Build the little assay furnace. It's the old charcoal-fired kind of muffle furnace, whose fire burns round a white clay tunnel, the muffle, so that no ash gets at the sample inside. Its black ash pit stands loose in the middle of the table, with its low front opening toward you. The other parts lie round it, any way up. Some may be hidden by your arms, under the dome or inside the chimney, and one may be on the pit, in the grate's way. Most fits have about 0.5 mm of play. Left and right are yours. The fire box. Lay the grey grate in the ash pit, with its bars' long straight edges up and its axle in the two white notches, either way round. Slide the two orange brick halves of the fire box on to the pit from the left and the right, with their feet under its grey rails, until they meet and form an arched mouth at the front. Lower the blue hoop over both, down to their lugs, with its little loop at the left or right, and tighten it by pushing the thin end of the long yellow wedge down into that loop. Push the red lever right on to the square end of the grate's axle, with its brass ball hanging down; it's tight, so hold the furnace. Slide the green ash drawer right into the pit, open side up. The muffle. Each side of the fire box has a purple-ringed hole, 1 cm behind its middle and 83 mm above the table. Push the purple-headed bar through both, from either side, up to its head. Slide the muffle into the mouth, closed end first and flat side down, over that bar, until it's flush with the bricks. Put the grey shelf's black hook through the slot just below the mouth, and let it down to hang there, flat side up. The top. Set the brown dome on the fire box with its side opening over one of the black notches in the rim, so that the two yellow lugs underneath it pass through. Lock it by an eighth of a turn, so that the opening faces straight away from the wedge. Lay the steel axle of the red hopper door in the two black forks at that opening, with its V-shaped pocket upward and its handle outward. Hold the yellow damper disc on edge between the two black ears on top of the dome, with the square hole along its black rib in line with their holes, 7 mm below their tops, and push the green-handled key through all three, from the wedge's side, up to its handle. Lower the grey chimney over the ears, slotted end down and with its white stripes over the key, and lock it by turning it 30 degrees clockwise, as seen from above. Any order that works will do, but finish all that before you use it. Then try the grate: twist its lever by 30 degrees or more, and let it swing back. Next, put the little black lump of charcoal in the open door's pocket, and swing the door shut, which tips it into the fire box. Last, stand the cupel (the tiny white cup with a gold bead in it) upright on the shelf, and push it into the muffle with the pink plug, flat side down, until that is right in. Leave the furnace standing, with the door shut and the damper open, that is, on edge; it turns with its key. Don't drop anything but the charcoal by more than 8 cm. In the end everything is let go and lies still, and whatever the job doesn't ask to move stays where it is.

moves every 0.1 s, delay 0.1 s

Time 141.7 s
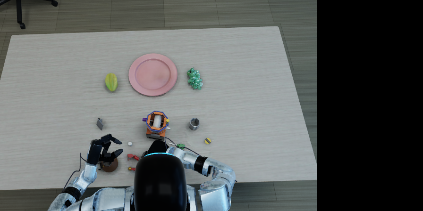C567 R493765293486579441403502525059e553715277 L461717301595522521494445583019e422696242

R499502497500499500460
R499502497500499500460
R500502497500499499460
R500502497
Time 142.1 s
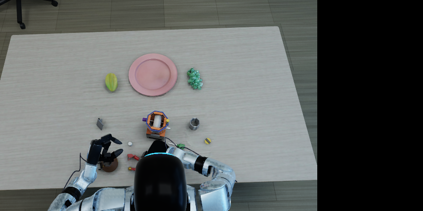C567 R493765293486579441403501524059e553715277 L461717301595522521494445583019e422696242

R500502497
R500502498
R500502497
R500502497
R501502497
R500502498
R500502498
R501502498
R501502498
R501502498
R501502497
R501502497
R501494498
R501486497
R499471498
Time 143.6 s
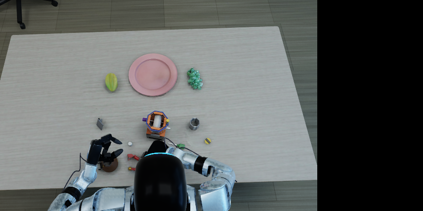C567 R493764292488579440403503523059e554715277 L461717301595522521494445583019e422696242

R498460501
R498464502
R497473502
R498485503
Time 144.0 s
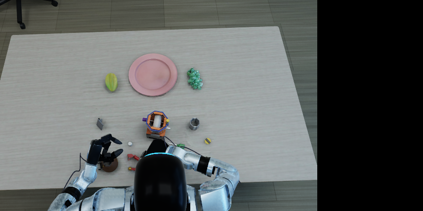C567 R493754291488579440403503523059e556714277 L461717301595522521494445583019e422696242

R498491503
R499495503
R499496503
R499496503
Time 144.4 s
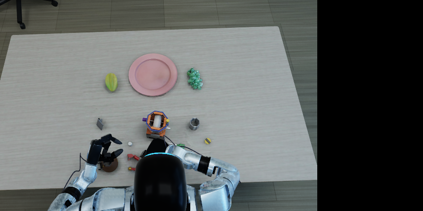C567 R493753292488579440403503523059e557714277 L461717301595522521494445583019e422696242

R499496503
R499496502
R499498501
hold
hold
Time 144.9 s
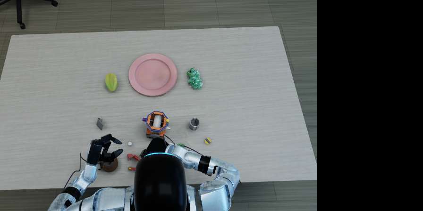C567 R493752292487579441403502523059e559713276 L461717301595522521494445583019e424699243

hold
R506479504501507508490 L513503500506505493500
R511459508503514516490 L527507501513510486500
R516450513505522526490 L549512502514512485500
R515451517507526532490 L562516501512512488500
R517459520508529534490 L554512499506509494500
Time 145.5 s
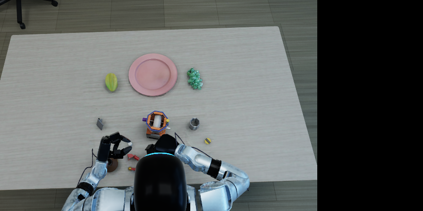C567 R499739295456574449413479544059e566711269 L475718304599500514490433574019e431710247

R517462522509530535490 L538509498503506499500
R514467523509530535490 L518505497500503502500
R513470523509530535490 L510502499
R507476522508529533490 L505500499
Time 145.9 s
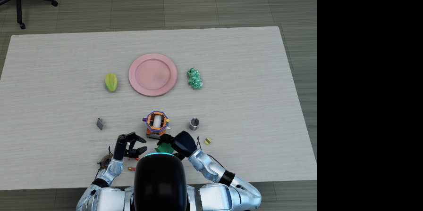C567 R504728303416550479450445567059e569710257 L483721304599499510492431572019e438716250

R502482521507528531490 L504500498
R492491515505519522490 L504500498
R485499509502512513490 L503499498
R487505501500504504490 L503499499
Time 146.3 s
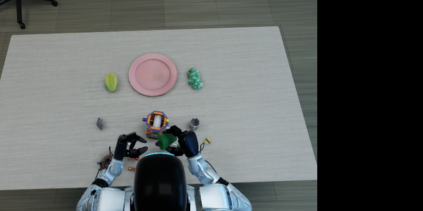C567 R502722310402521506489431571059e564715252 L484721304600499510492431572019e438716250

R493505497 L502499500
R498505496
R498503496
R498503496
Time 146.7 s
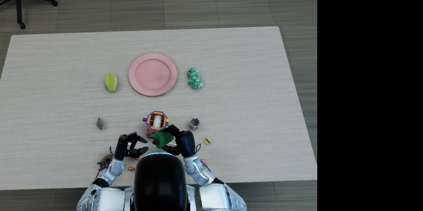C567 R501723310402520508491431572059e561717252 L484720304600499509493431572019e438716250

R498503496
R499503496
R499502497
R499501498
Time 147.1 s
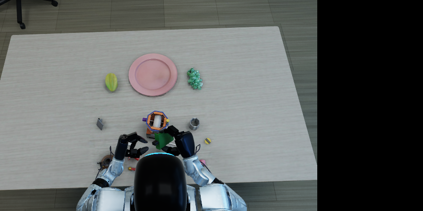C567 R500723309403521507490431572059e561717251 L484720304600499509493431572019e438716250

hold
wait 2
L507499500500499500500
L513498500499498500500
L517497500
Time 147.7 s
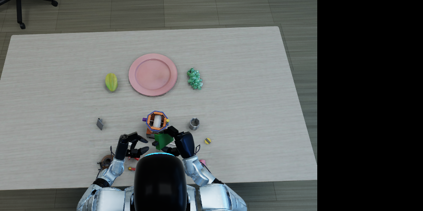C567 R500724309403521507490431572059e561717251 L486720304599499510492432572019e439717250

L516499500
L515500500
L513500500
L508499500501500501480
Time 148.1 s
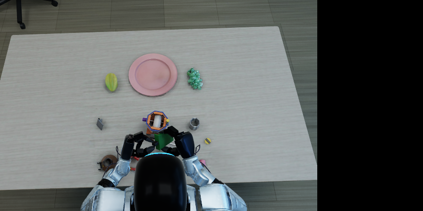C567 R500723309403521507490431572059e561717251 L491720304599499511491432573019e441718249

L504499499501500500480
L502498499501500500487
L502498499500501500492
L502498499500501500492
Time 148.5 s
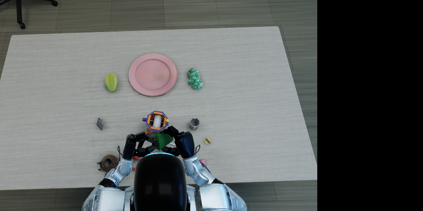C567 R500723309403521507490431572059e561717251 L492720305599500512491432573011e442718250

L501498499500501499492
L501499498
L501499498
L501499498
L501499499
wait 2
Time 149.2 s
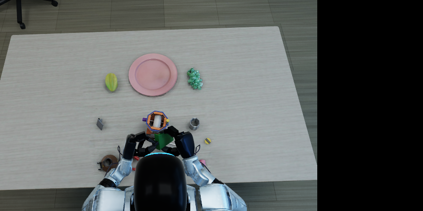C567 R500723309403521507490431572059e561717251 L492720305599500512491432573011e442718250

R500501500500500500519
R500501500500500500519
R500501500500500500516
R501501501500501500510 L498501502
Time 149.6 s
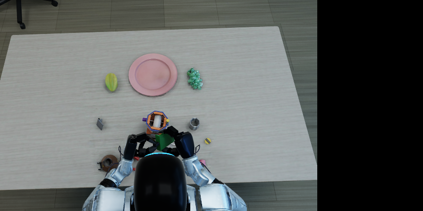C567 R500723309402521506490431572065e561717251 L493720304600499510492432573011e442718250

R501500501500501500508 L498501502
R501500501501501500507 L498501502
R501500501501501500506 L498501502
R501500501500500500506
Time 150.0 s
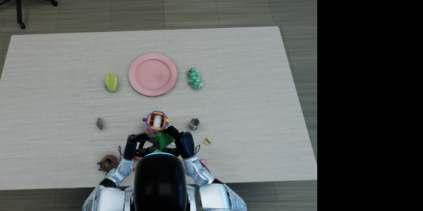C567 R500724309402521507490431571067e562717251 L493720304599499511492432573011e442718250

R511498499500500500505
R522495498500500500505
R528492498500500501505
R527490499501500502505
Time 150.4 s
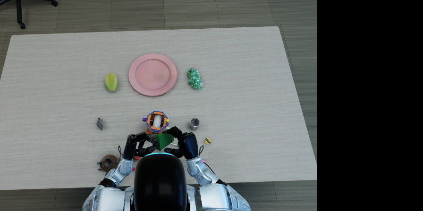C567 R506724308403523507489431572068e565714250 L492720304599499511491432573011e442718250

R517491501501500502505
R508493502501501502505
R502495502501501501505
R502497501501501501505
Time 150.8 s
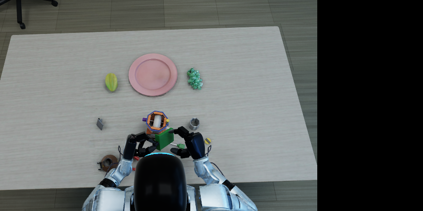C567 R509722308403521506490431571068e568712249 L492720304599499511491432573011e442718250

R502498501500501500505
R502499502500501500505
R501499501500500500505
R501500501500500500505
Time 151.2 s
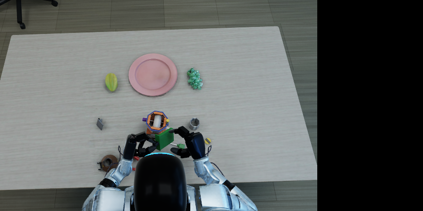C567 R510721308402521507490431571068e568711248 L492720304599499511492432573011e442718250

R501500501500500500505
R500500500500500500505
R500501500500500500505
R500501500500500500505
R518508504499499490472 L499495496500505513492
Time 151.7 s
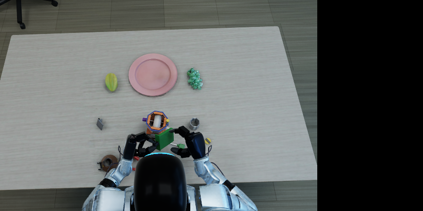C567 R510722308402521507491431571068e569710249 L492720304599499511492432573011e440717249

R536515507498498480472 L497489493500509524492
R546527514495499468479 L496492491502512535492
R545535520493501463490 L498498491504513537492
R548541523491505460500 L497508491507512540492
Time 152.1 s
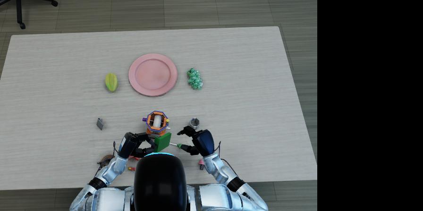C567 R522730311414550502467441574045e574704252 L491719301594535497526435571011e431710250

R552544523489507458500 L496512492510512540492
R557544520486510459500 L495514493515511539492
R561543516484512460500 L495516493519511539492
R560543509483515463500 L495519493523511537492
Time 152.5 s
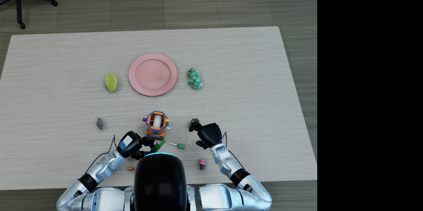C567 R539744318447584497453473584045e576702257 L490724297566575492565448556011e425704252

R557543505483516466500 L495522493525511536492
R539537501489512477500 L495525494529511534492e502503498
R523530499493508486500 L495526494531512532492e504507495
R512517499498504493500 L495529495535514528492
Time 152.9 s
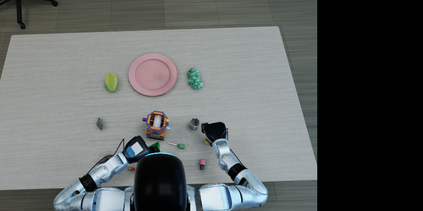C567 R552758319472595488460500592045e574704261 L489733293527595516591469528011e425703252

R507506502500502496500 L495532495536516526492
R506500503501501497500 L496538496538518521492
R504499504 L497543497539519519492
R503498504 L498551501536519514492
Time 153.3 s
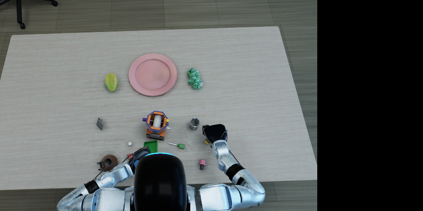C567 R553760318474596487461502592045e573705262 L488744292512587548599485503011e428706252

R503498504 L499556504533519510492
R502498503 L499548505521514506492
R501499502 L498537501511508504492
R502499501 L499521496502502502492e508506509
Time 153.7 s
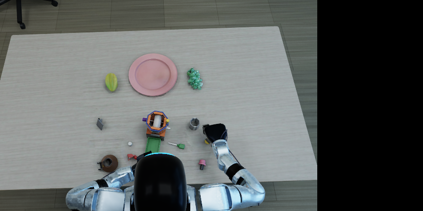C567 R553759319475596488461501592045e573705262 L488760294515571569599495484011e432711257

L499509499e503501508
L498503498
L498502499
L498501500
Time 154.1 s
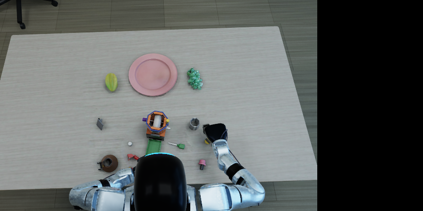C567 R554759319475596489462501592045e573705262 L488762294515570569598497482011e433712259

hold
hold
hold
hold
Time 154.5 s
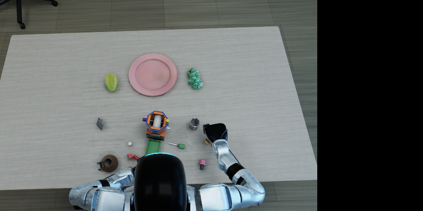C567 R554759319475596489462501592045e573705262 L488762294514571569598497483011e433712259

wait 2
L501500503
L503501505
L503501504
L503501501
hold
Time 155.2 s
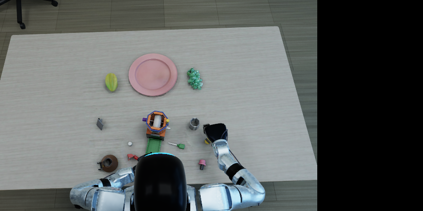C567 R554759319475596489462501592045e573705262 L488762295514570570598497483011e434712260

hold
hold
hold
hold
hold
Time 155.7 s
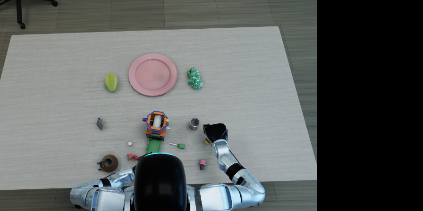C567 R554759319475596489462501592045e573705262 L489762296514570569598497483011e434712260

L500500502
L500500502
L500500503500500499493
L501500503
L501500503e501497513
L501500503e501496515
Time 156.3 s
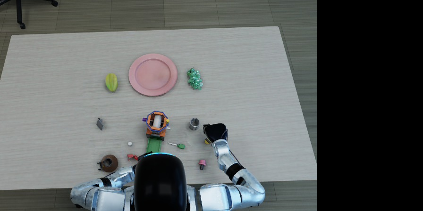C567 R554759319475596489462501592045e573705262 L489762298515570570598497482011e434712262

L500501503
L500502503
L500501503
hold
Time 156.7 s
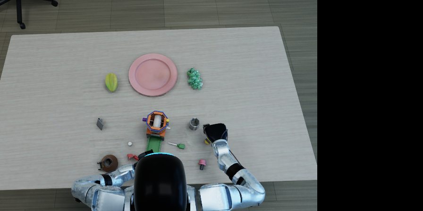C567 R554759319475596489462501592045e573705262 L489762299515570570598496483011e434711265

hold
hold
L502501510
L504501520
L505501528
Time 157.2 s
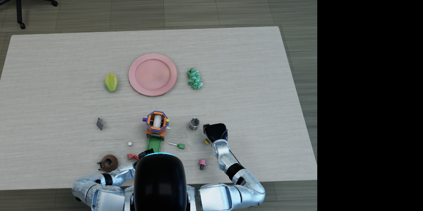C567 R554759319475596489462501592045e573705262 L490762302515570570598497483011e436712266

L505501529
L505501529
L505501529
L504500526
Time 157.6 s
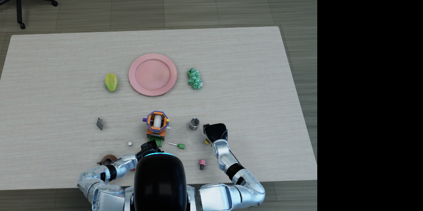C567 R554759319475596489462501592045e573705262 L492763311515570569598497482011e439712272

L503500522
L501500514
L500499508
L499499504
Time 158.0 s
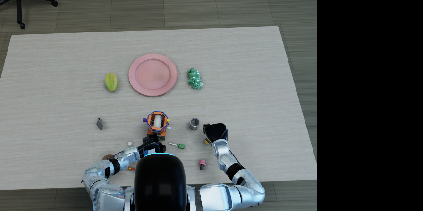C567 R554759319475596489462501592045e573705262 L493763316516570569598496482011e442712274

L499499504
L499499504
L499499504
L499499503
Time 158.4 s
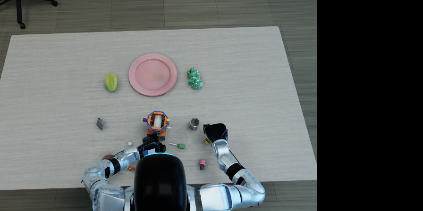C567 R554759319475596489462501592045e573705262 L493763316516571569598496482011e442712274

L499499503
L499499502
L499499502
L499499502
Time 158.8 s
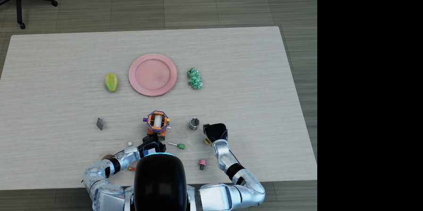C567 R554759319475596489462501592045e573705262 L493763316515571569598496482011e442712275

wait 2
L499499501501499500514
L499499501501499500512
L499499501501499500509
L500500499500500500506
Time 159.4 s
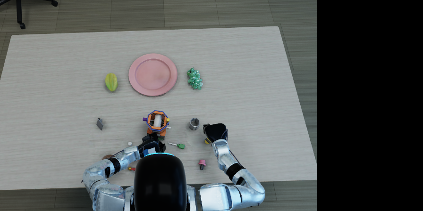C567 R554759319475596489462501592045e573705262 L492763317514570570599497484013e442712275

L501500498500501500505
L501500498500501500505
L500494491500501500505
L499488485
L499486482
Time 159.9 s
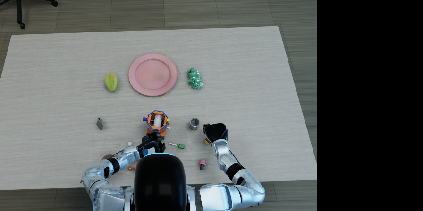C567 R554759319475596489462501592045e573705262 L491761316513570570599497485014e440711274

L502487482
L504493487499502499500
L503497492
L503501495
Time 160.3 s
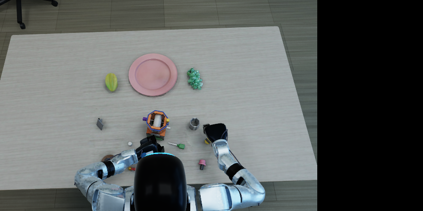C567 R554759319475596489462501592045e573705262 L491757313514570570599497484014e436709273

L502502495
L502502495
L502502495
L502501497
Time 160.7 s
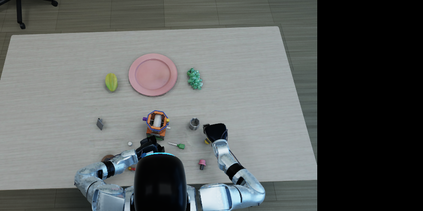C567 R554759319475596489462501592045e573705262 L491757312514570570599497484014e436709272

L501501498
L501501498
hold
hold
hold
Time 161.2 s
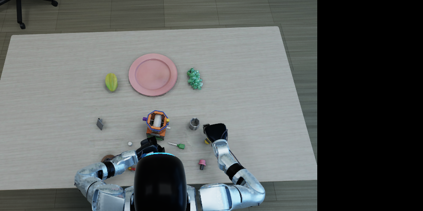C567 R554759319475596489462501592045e573705262 L491758312514570570598497483014e435709272

hold
L489487488495496498533
L478475476490491497533
L463467469483483495528
L460464471479478492518
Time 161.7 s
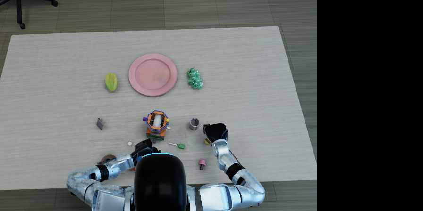C567 R554759319475596489462501592045e573705262 L483753304509577563600495492035e428702267

L451468474478476493513
L448471477479476493509
L444478479482480496507
L442483482483483499506
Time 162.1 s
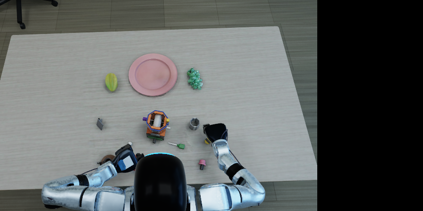C567 R554759319475596489462501592045e573705262 L464743294498591542597492521042e419685259

L444497486486490502506
L447508489487494504506
L462517495491497503505
L473519499494498504505
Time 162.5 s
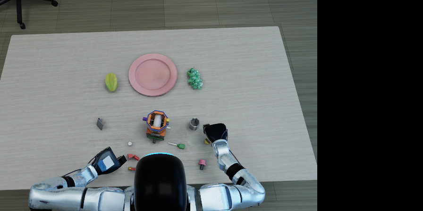C567 R554759319475596489462501592045e573705262 L447744290493596528596499529043e418675257

L487513500498499502505
L490507500499499502505
L493502500500499502505
L494502499499499502505
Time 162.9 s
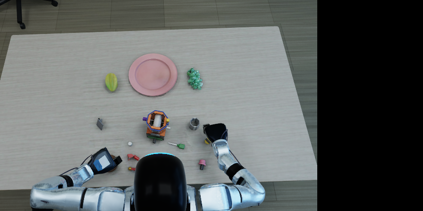C567 R554759319475596489462501592045e573705262 L445747291493596526596499530043e418676258

L495501499499499502505
L495501499500499502505
L495501500500499502505
L496500500500499501505
